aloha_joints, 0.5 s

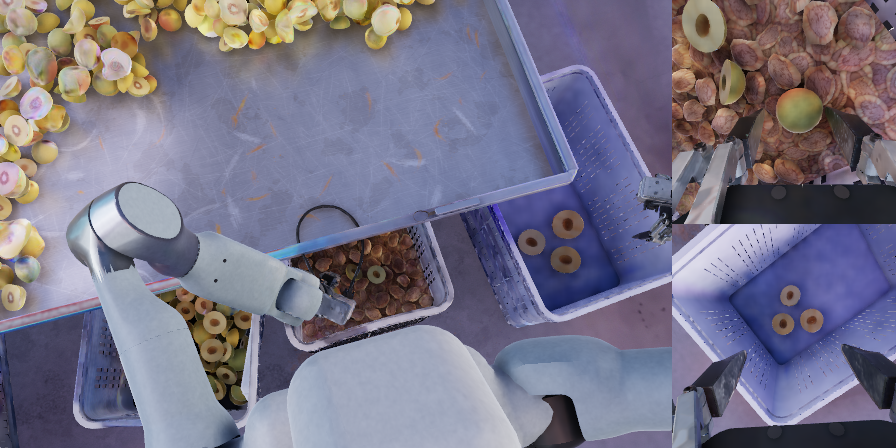R joints -45 -34 -30 95 42 8 -53, 225 -616 418, 11 11 -99, 88 -46 5, 86. L joints 150 80 -63 -113 -46 30 -4, 270 -10 178, 10 -25 -96, -76 61 -24, 56. Camera 84 31 1438, 26 -7 -96, -26 -96 0
[2.615, 1.399, -1.093, -1.979, -0.802, 0.527, -0.068, 0.55, -0.784, -0.600, -0.515, 1.654, 0.733, 0.140, -0.919, 0.85]

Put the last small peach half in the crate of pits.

[2.389, 1.308, -1.145, -2.216, -0.846, 0.570, -0.014, 0.55, -0.784, -0.600, -0.515, 1.654, 0.733, 0.140, -0.919, 0.86]
